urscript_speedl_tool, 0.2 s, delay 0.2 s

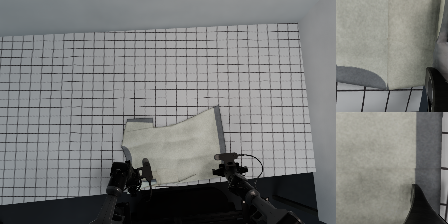R 254 1432 -31, -2 95 31, 100 -1 9, 33. L -143 1373 -100, 12 96 -26, 23 -28 -93, 12. Camera 1461, 0 99 14, 100 0 0

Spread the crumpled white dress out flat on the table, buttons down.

speedl(in_tool([0.079, -0.011, -0.093, 0.00, 0.03, 0.13]), a=5) # right
rq_move(148) # right
speedl(in_tool([-0.001, -0.030, 0.023, -0.11, -0.04, -0.01]), a=5) # left
rq_move(148) # left
